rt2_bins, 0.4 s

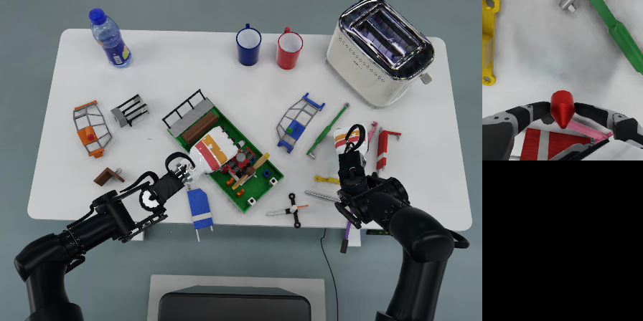R 519 -287 42, 7 -25 -97, 98 17 3, 21, tips -8 110 204, -9 155 207, -16 119 145, -37 123 145, -55 128 144. L 479 25 112, 33 -31 -89, 61 -66 45, 43, tips -16 113 185, -12 184 187, 1 134 131, 21 141 129, 39 150 128. Camera 182 -12 1023, 29 1 -96, 4 -100 0

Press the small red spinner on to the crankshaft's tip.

0 124 135 145 141 137 114 255 128 128 128 128 128 128 128 128 128 128 128 128 128 128 128 128 128 128 128 128 128 255 128 128 128 128 128 128 128 128 128 128 128 128 128 128 128
